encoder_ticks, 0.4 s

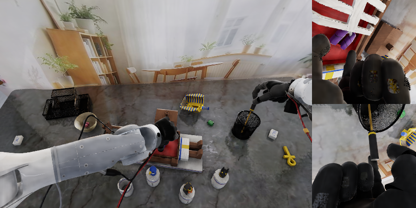R joints -27 -33 13 -54 7 -7 19, 595 -414 155, 8 71 -70, -83 44 35, 32, tips -17 -131 216, -3 -163 201, -6 -114 116, 1 -118 100, 4 -112 83. L joints 38 -66 -2 -82 66 5 -18, 471 -42 54, -4 3 -100, 81 -58 -5, 43, tips -24 142 198, -14 189 192, -14 134 98, -5 130 90, 3 129 80. Camera 93 -19 711, 66 1 -75, -1 -100 -2
1736,1672,2193,1439,2128,1964,2266,32,-17,-131,216,-3,-163,201,-6,-114,116,1,-118,100,4,-112,83,2484,1293,2021,1116,2795,2105,1838,43,-24,142,198,-14,189,192,-14,134,98,-5,130,90,3,129,80

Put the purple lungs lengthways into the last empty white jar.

1736,1672,2193,1439,2128,1964,2266,34,-17,-131,216,-3,-163,201,-6,-114,116,1,-118,100,4,-112,83,2493,1285,2026,1138,2800,2109,1854,45,-23,142,198,-14,189,192,-14,134,98,-5,130,90,3,129,80
